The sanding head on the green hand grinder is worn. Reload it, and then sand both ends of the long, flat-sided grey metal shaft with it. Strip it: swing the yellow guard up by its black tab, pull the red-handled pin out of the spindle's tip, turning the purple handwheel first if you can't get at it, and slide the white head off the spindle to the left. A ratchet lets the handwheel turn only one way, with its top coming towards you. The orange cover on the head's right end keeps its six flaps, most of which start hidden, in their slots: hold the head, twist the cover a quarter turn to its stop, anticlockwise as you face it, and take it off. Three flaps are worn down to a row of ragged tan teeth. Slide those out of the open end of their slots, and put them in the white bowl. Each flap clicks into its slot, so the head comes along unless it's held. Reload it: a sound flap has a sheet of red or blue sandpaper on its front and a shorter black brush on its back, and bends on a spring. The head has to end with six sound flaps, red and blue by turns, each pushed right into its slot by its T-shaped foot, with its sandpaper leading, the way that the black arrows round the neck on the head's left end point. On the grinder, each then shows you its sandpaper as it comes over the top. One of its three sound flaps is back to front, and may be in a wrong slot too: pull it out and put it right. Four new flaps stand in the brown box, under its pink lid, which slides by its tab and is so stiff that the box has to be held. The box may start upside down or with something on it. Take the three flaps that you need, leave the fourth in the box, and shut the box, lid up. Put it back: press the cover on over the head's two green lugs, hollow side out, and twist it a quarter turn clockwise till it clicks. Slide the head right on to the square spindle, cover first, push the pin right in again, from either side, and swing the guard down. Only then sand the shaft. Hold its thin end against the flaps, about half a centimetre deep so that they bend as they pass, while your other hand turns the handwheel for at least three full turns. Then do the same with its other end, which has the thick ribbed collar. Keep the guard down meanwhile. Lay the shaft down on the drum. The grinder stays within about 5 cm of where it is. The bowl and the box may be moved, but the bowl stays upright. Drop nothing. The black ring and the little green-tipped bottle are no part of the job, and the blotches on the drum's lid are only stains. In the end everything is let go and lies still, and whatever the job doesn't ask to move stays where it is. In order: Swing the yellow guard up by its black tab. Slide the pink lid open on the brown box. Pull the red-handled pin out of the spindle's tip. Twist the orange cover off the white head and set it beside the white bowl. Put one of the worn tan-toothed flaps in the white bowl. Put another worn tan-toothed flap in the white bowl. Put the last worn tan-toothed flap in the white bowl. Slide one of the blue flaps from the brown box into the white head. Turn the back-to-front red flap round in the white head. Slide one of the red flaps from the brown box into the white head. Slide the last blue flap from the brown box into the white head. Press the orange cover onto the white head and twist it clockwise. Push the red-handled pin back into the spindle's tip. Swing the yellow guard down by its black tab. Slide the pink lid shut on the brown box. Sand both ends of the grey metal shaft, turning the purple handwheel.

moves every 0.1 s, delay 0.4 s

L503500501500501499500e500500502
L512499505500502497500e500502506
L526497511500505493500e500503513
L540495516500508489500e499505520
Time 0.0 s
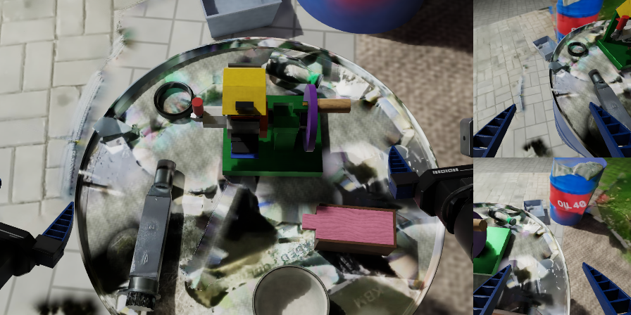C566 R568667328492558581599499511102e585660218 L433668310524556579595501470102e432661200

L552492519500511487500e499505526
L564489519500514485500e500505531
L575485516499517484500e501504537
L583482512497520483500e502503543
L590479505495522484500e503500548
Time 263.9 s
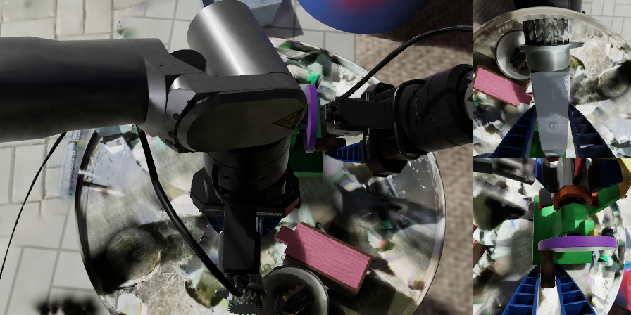C566 R535679334447583517500480598020e607611267 L503666296500598479400500501041e447576285

R499504506
R499502504
R499500503
R499499502
R499499502
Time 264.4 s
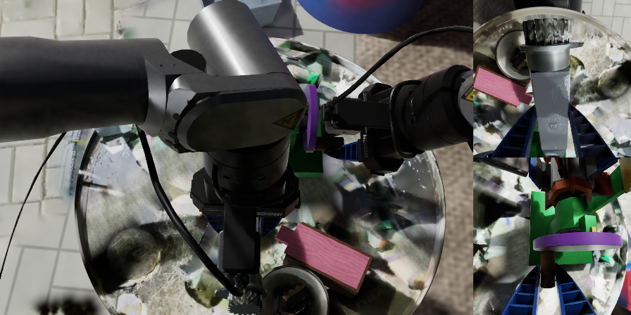C566 R535682336447583517500480598020e605613267 L503666296500598479400500501041e447576285

R499499502
R499499502
R499499502
R499499502
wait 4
L499498495
L499497491
L499496491
L498497495500498501490
L497498498500496501490
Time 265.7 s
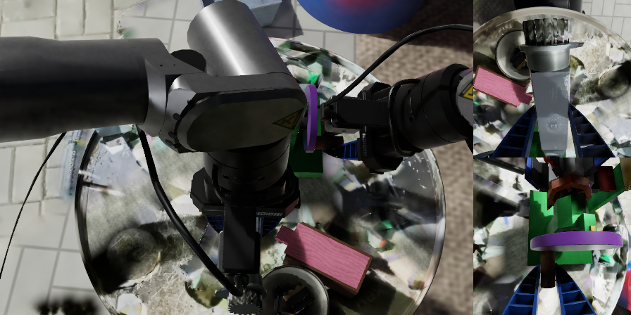C566 R535682336447583517501480598020e605614268 L503666296500598479400500501041e447576285

L498499500500475506490
L499500500500454510490
L500500501501449511490
L499500500501448512490e502499500
L499499499500448512490e500503501
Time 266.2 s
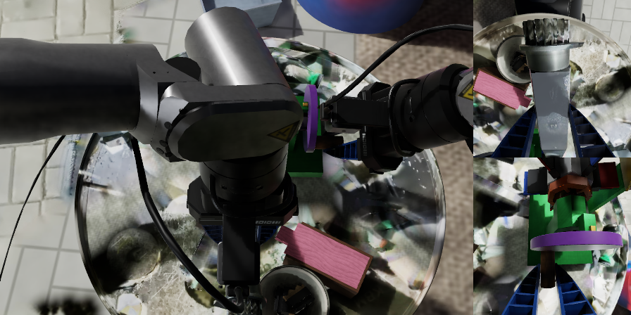C566 R535682336447583517501480598020e605614268 L502665293499598479400497491041e445574284

L500500498500448511490
L500500500500448511490
L500500501501449512490e503500500
L499500501501448512490e500503501
L501500499500448511490
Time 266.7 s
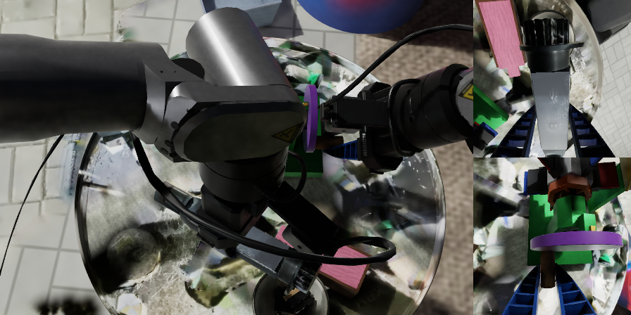C566 R535682336447583517501480598020e605614268 L501665293499598479455481413041e447572283

L500500500500448511490
L500499502501448511490
L499499502501449512490e499501501
L499500501501449512490e498505502
L500501502500469506490
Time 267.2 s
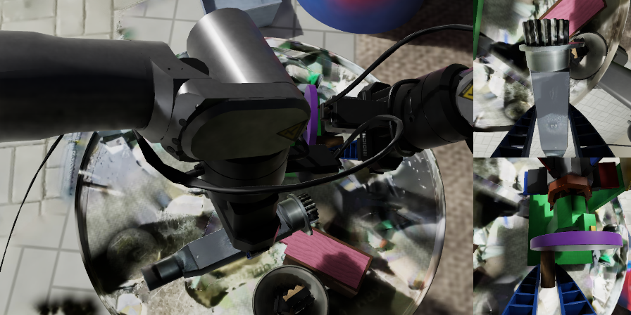C566 R535682336447583517501480598020e605614268 L502665293499598478553482417041e449570283

L498501505500491502490
L497502507500496501490
L497502504499497501490e493512505
L498502503e493513505
L501501504
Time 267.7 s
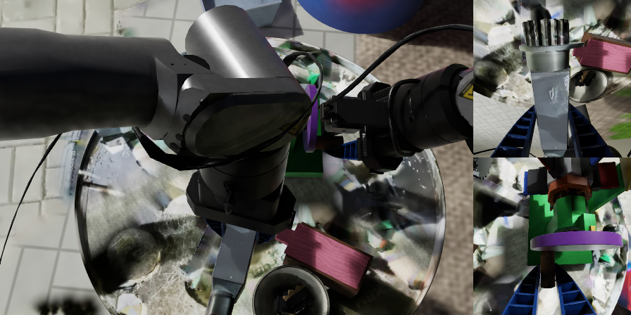C566 R535682336447583517501480598020e605614268 L502665294499598479597496477041e450569283

L501501505
L501501503
L501501503
L500501504
L500501504
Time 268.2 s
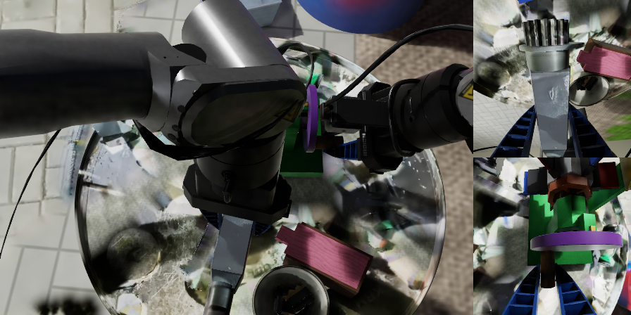C566 R535682336447583517501480598020e605614268 L501665296499598479598497480041e448573284

L500501503
L500501504
L500501504
L500502504
L500502503
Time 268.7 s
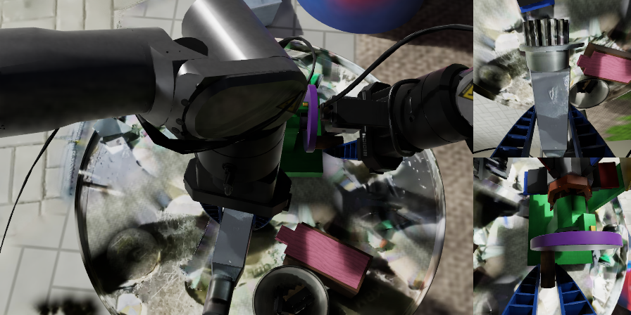C566 R535682336447583517501480598020e605614268 L501666298499598479598497480041e449574284

hold
hold
hold
hold
L501500501
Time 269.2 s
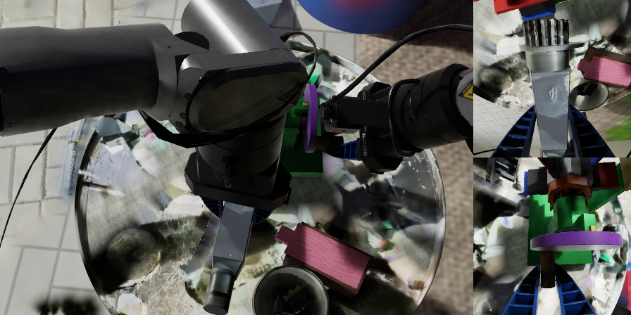C566 R535682336447583517501480598020e605614268 L501666300499598479598497480041e450575285

L502499503501500499490
L501499502
hold
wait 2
R499502503500501500500
R499504506
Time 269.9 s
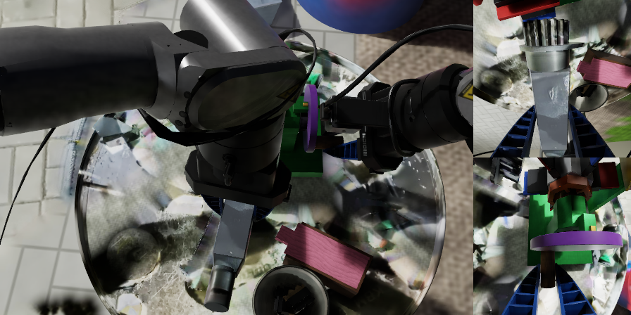C566 R535682336447583517501480598020e605614268 L501666301500598479598496480041e450575285

R499506512
R499507517
R499503519
R499499518
R499495515
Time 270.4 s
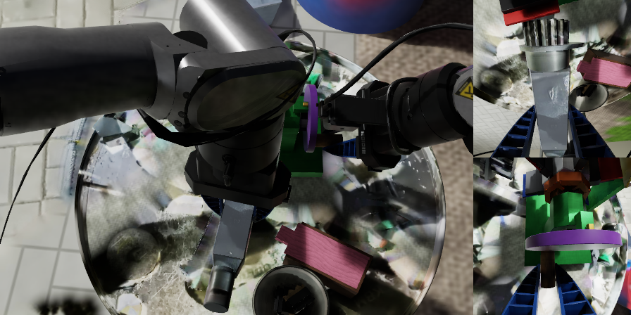C566 R535683338447583518501479598020e603614269 L501666301500598479598496480041e450575285

R499493513
R499490510
R499488509
R500484505
R500482502
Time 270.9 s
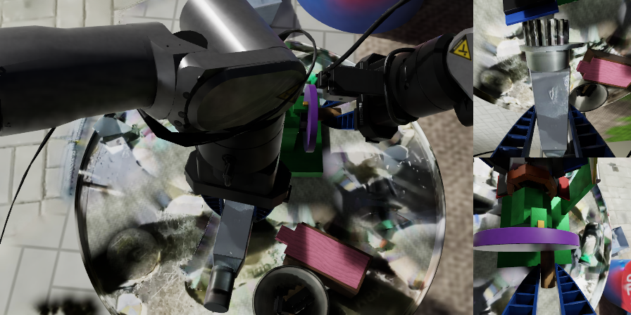C566 R535682349447583519502478598020e595614274 L501666301500598479598496480041e450575285

R500481497
R500480494
R500481489
R500483486
R500487483
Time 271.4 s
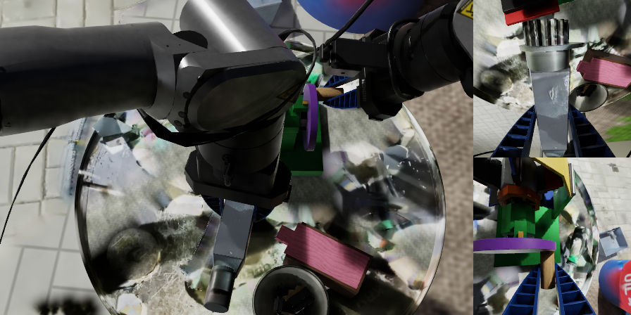C566 R535674353447583518502480598019e592609277 L501666301500598479598496480041e450575285

R500489481
R499494479
R499497478
R499502478
R500506478
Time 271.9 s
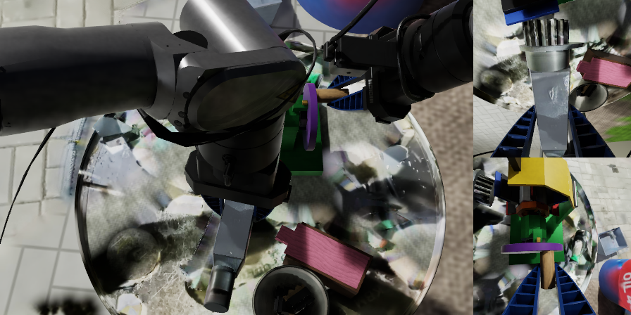C566 R535666346448583518502480598019e598606274 L501666301500598479598496480041e450575285

R499513479
R499518480
R499524483
R499529485
R501531491
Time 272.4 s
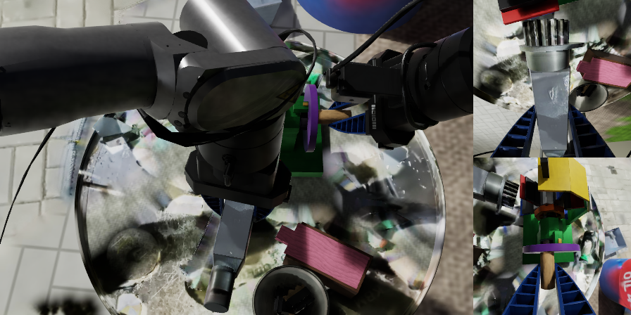C566 R534666338447583520502478597019e606607269 L501666301500598479598496480041e450575285

R501529497
R501525504
R501522509
R502517514
R502513517e485512507
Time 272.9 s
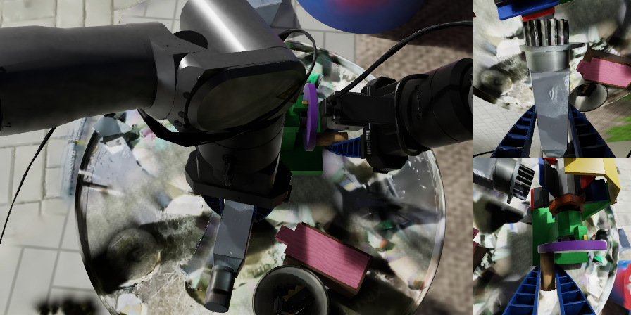C566 R534676334447583519501479598019e607610267 L501666301500598479598496480041e450575285

R502507519e484509509
R502503520
R502497519
R502493518
R503487516
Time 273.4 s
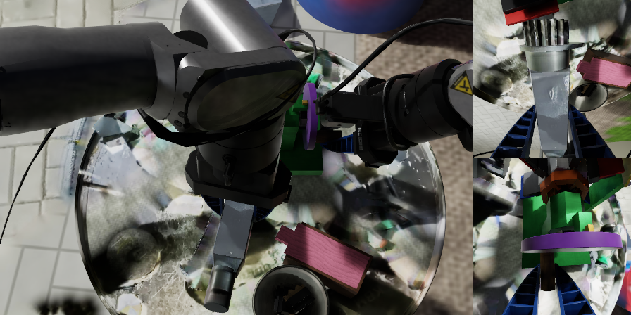C566 R534684341447583518501479598019e601615270 L501666301500598479598496480041e450575285

R502485512
R502485506
R502486503
R502484499
R502483497
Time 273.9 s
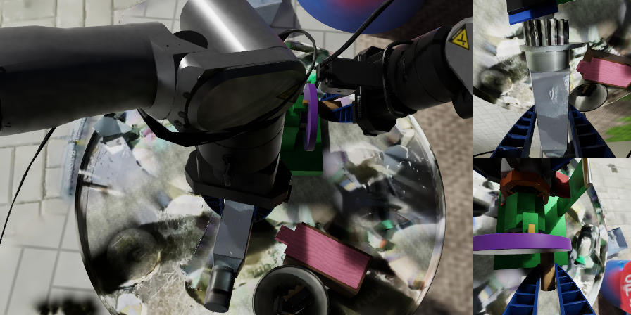C566 R534680351447582520502478598019e593614275 L501666301500598479598496480041e450575285

R502486495
R502491494
R502496496
R502499498
R502501498
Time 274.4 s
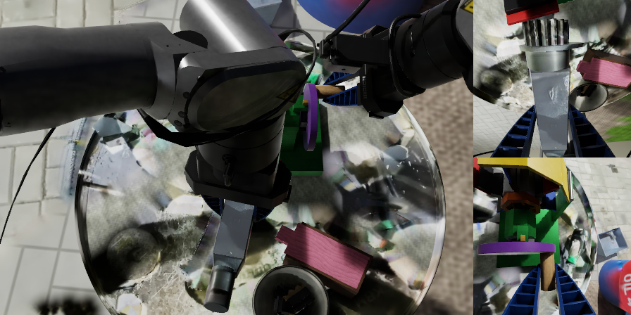C566 R534672352447583518502480598019e592609277 L501666301500598479598496480041e450575285

R502501498
R502501498
R502501499
R502501499
R502501499
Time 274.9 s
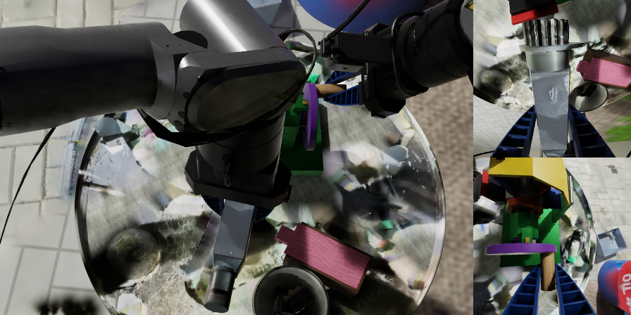C566 R534670351447583518501479598019e593609277 L501666301500598479598496480041e450575285

R502501499
R502501498
R502501499
R502501499
R502501499
R503499496
R503496493500501499500
R503492488
R503490484
R502493481
R502495479
R502500478
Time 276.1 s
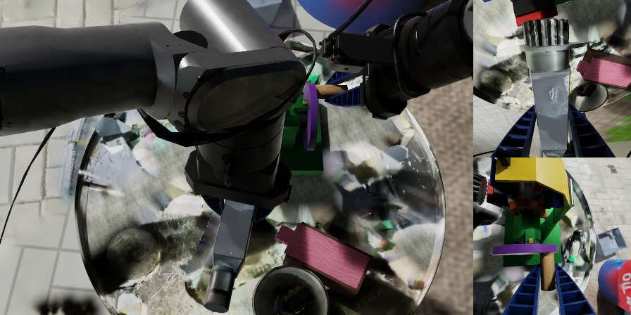C566 R534668349447583519502479598019e596608275 L501666301500598479598496480041e450575285

R502503479
R502508479
R501513479
R501519481
R501524482
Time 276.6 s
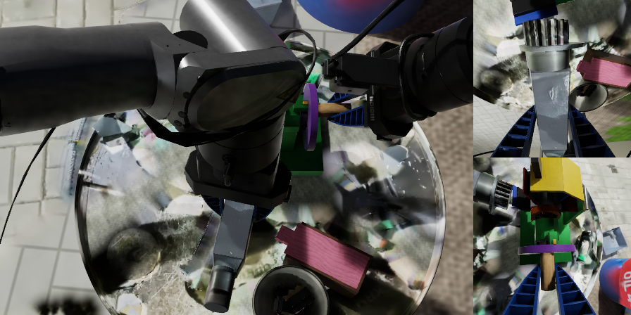C566 R534666340448583519503479598019e604608270 L501666301500598479598496480041e450575285

R501528487
R502530492
R502528500
R502525505
R502522511
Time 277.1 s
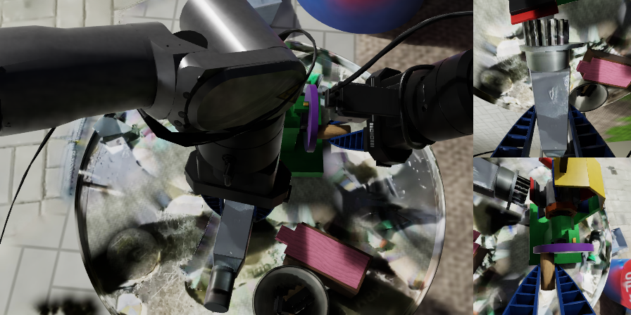C566 R534671334447582520502478597019e608610266 L501666301500598479598496480041e450575285

R502519514
R502513517
R503509518
R503503519
R503499518
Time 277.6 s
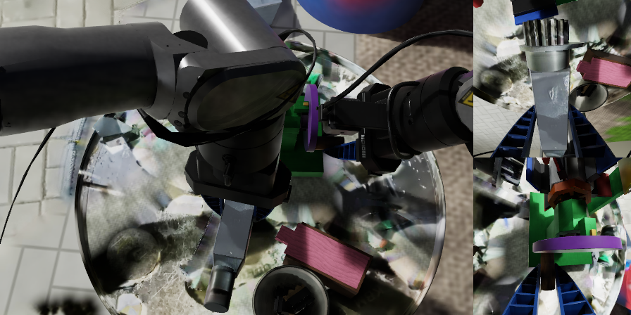C566 R534682337447583519502479598019e605615267 L501666301500598479598496480041e450575285

R503494517
R503491515
R502488511
R502487508
R502485504
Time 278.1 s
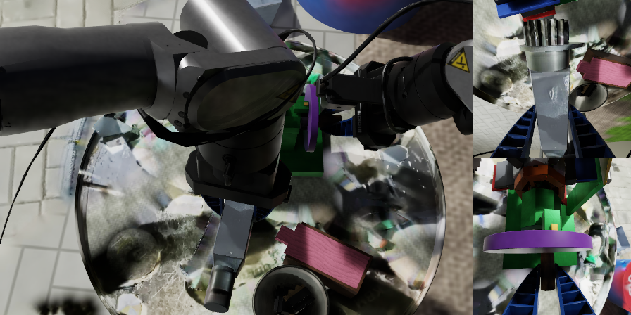C566 R534683347447583520502478598019e596615273 L501666301500598479598496480041e450575285

R502483501
R502481496
R502481493
R502483488
R502485485
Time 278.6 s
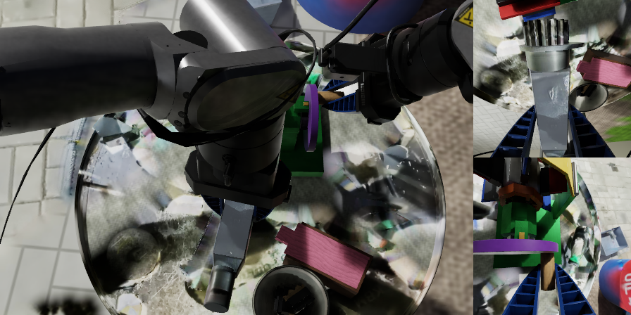C566 R535675352447583519502479598019e592611277 L501666301500598479598496480041e450575285

R501490481
R501493479
R501498478
R501502478
R501507478
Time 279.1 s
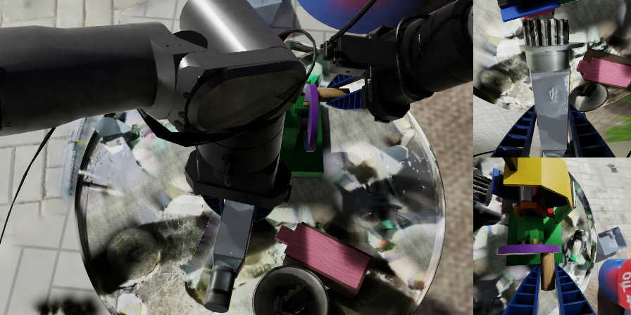C566 R534666347448583519502479598019e598608274 L501666301500598479598496480041e450575285

R501511478
R501516480
R501521481
R501526485
R501530489
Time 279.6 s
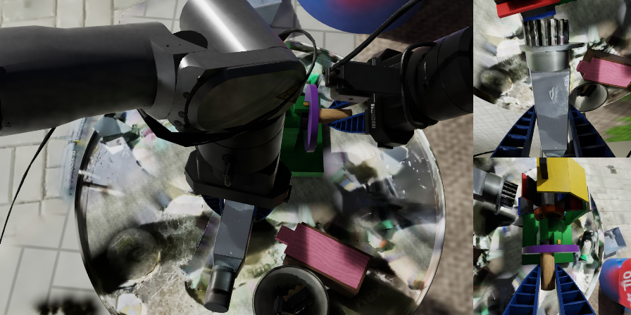C566 R534666338448583520503478597019e606608269 L501666301500598479598496480041e450575285

R502529497
R502526502
R502523508
R502521512
R502516516
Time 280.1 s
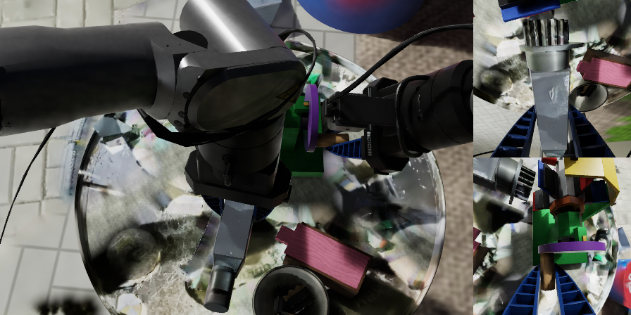C566 R534675333447583519502478598019e608611266 L501666301500598479598496480041e450575285

R502512517
R502506518
R503502519
R503497517
R502493515
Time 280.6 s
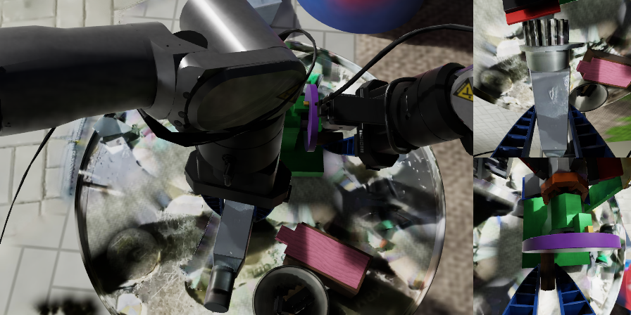C566 R534684340447583519502478598019e602616269 L501666301500598479598496480041e450575285

R502490512
R502488510
R502491504
R502493500
R502498499
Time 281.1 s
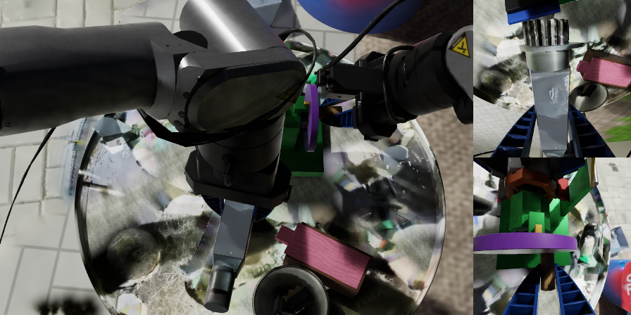C566 R535681350447583520502478598019e594614274 L501666301500598479598496480041e450575285

R502501498
R502503497
R502503497
R502503498
R502504497
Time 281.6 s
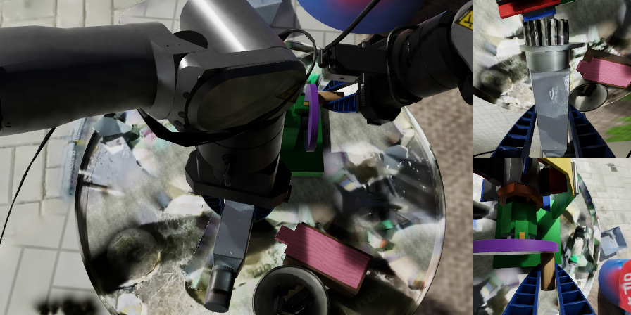C566 R535676352447583519502479598019e592612276 L501666301500598479598496480041e450575285

R502504497
R502504497
R502504497
R502504497
R502504498
R502503498
R502503498
R502503498499500500523 L500499494
R502503498499500500523 L501498488
R501503497499500500515 L501497489
R500502497 L496500494501500500490
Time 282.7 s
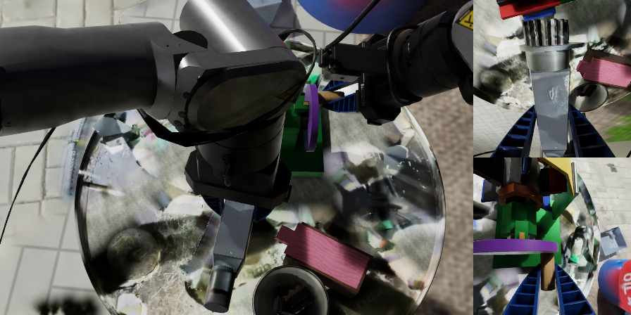C566 R535676352447583520502478598019e592612276 L501666301500598479598496480041e450575285

R500502498 L492502496502498500490
R499501498 L488504500503498501490
R499501498 L487504505503499500490
R498501497 L490503505e488505501
R501497496 L490503504502499500490e489506501
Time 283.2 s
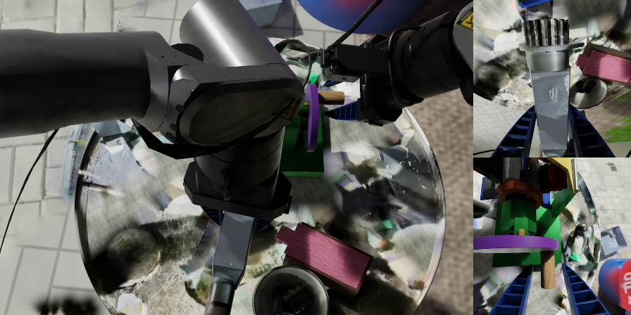C566 R535677352447583520503479598042e592612276 L500666297500598480598496481041e447573284

R503494496 L490504504502498500490
R504495496 L492503504
R503494496 L491504504501498500490
R503493495 L489505505502498500490
R503494496 L489504505
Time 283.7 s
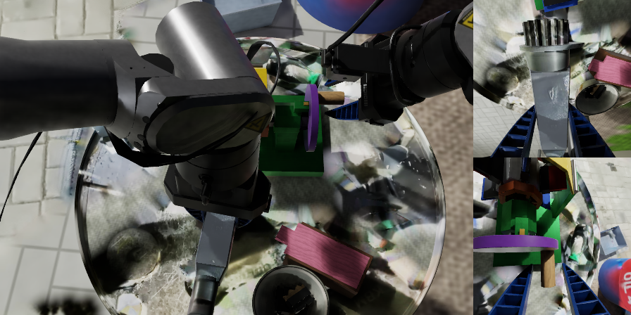C566 R536676352447583520503479598042e593611276 L495667300500599485599497483041e442573283

R503494496 L490504504502499501490
R504493496 L489504505502499500490
R503494497 L490503504502499500490e489506500
R502492497 L490504505502499500490e489507500
R502490496 L490505504502499500490
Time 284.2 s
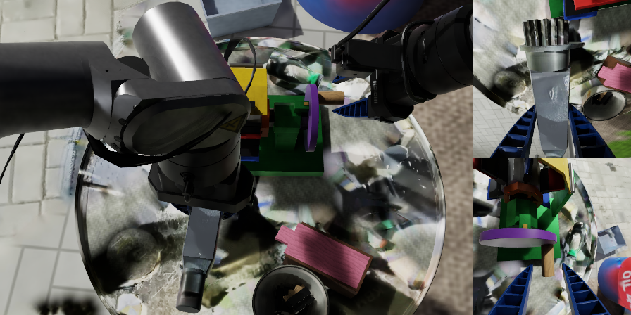C566 R538672351448583520503479598042e595610275 L490669303501599489599498486041e438573282

R502491497 L492504504
R502492496 L491505504501498500490
R503491496e505489499 L489506505502498500490
R502492497e504489500 L489505504
R504493497 L491505503501499500490
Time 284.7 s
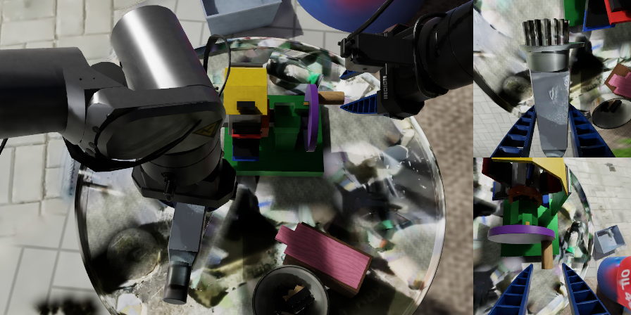C566 R540668351448583520503479598042e597608275 L485670306500600493599499488041e433574282

R503491496 L490506505502499500490e489508499
R503493496 L490506504e490509499
R502492497 L492506503501499500490
R502491496 L492506505502498500490
R502491497 L492505504
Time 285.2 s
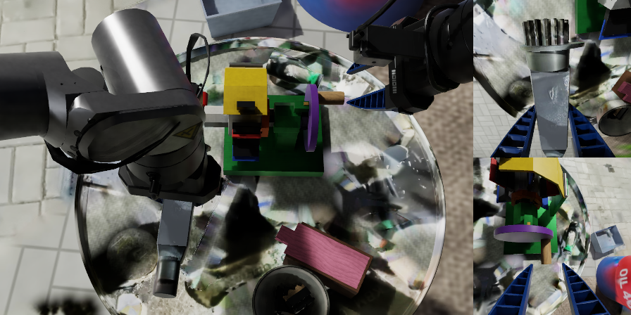C566 R542664350447583520503479598042e599604274 L480672308500600496600499491041e430575281

R502492497 L491507503502499500490
R502492497 L490508505
R501493497 L491507503501499500490e491510499
R501493497e503489499 L492508504502499500490e491511499
R502491496e503487499 L493509504502499500490
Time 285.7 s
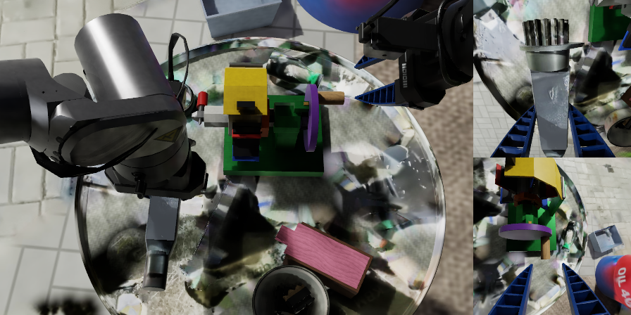C566 R544660349448583520503479598042e601602274 L476675311500600500600500494041e426578280

R504494497 L494508502
R502494497 L494509502501499500490
R502493496 L494512504
R502494497 L495511502
R500497497 L497511501501500500490e495512500
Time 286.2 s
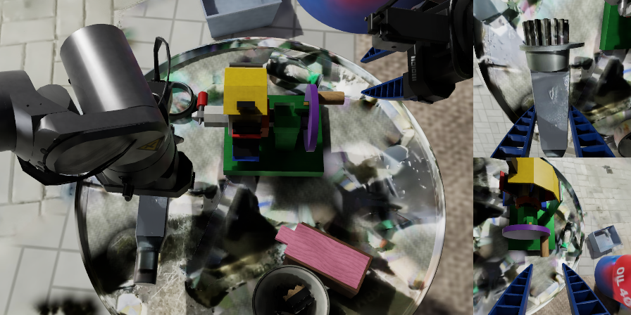C566 R545655349447583520503478598042e602598273 L472679313500600503600500495041e423581279

R499500497 L497512501e495513500
R499501498 L498511499
R499501498e500493500 L500510500
R499501498e500492500 L500510501
R502502498 L499510500
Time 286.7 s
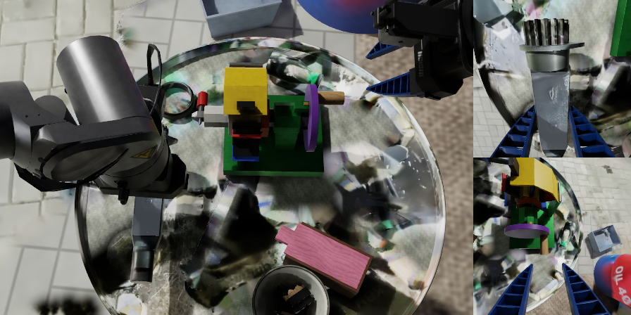C566 R546653349448583520503479598042e603596273 L469684315500600505600500496041e421584280

R501501498 L499509500500499500490
R500501498 L500506500e497509500
R500501498 L499506500e497510500
R500502497 L501506500
R500502497 L500506500
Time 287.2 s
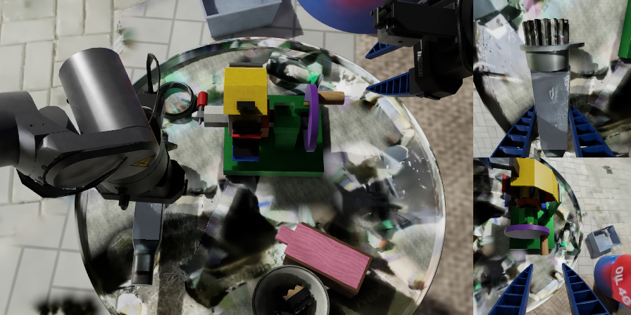C566 R546652349447583520503479598042e603595273 L469688315500600505600500497041e421587280

R500502497 L501505500
R499502498 L500505500
R499502498 L500506500
R499502497e500494500 L500506499
R499502497e500494500 L500506499
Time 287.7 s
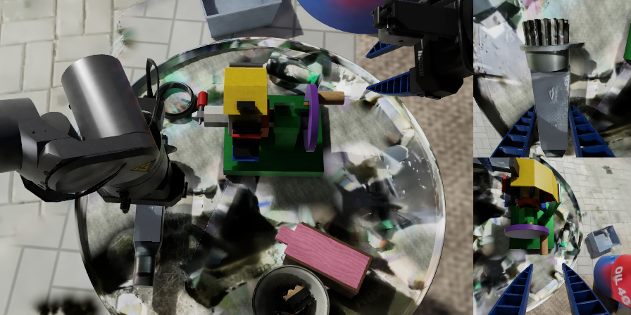C566 R546652349447583520503478598042e603594273 L469691315500600505600500497041e421590280

R502502498 L501506500
R500502498 L500506500
R500501498 L500505500e498508500
R500501498 L500506499e498509500
L502505500
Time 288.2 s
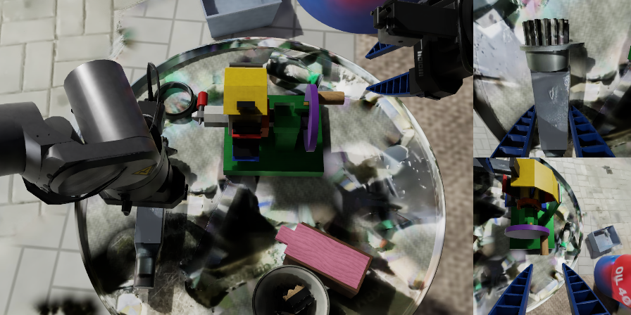C566 R546652348447583520503479598042e603593273 L469693315500600505600500497041e421592280

R500501498 L501503500
R500501498
hold
hold
L501500500501501500517
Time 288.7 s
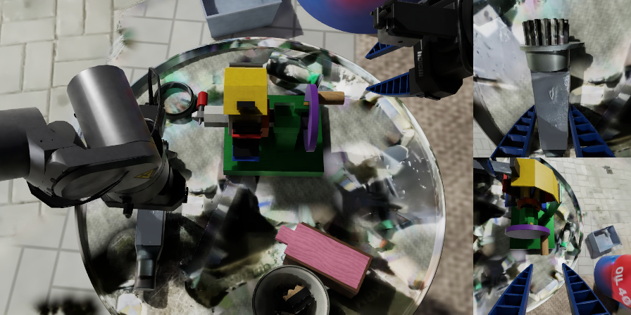C566 R546652348447583519503479598042e603593273 L468696315500600505600500498041e421594281

L501500500501501500517
L501500499500500500515
L500502497
L500502497
L499502497
L499502498
L499496498
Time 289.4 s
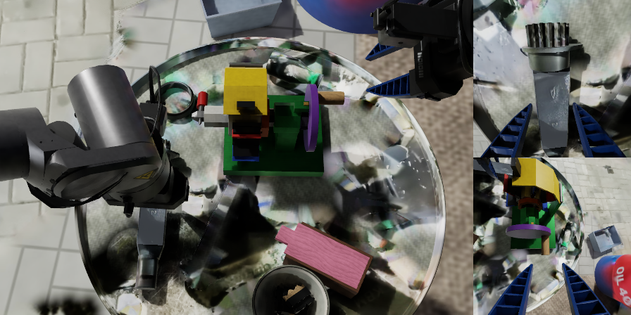C566 R546653348447583519502479598042e603593273 L469695316500600506600500497056e421594281

L499490497
L500487498
L500492497
L499491497
L499489497499502501500
L500487498
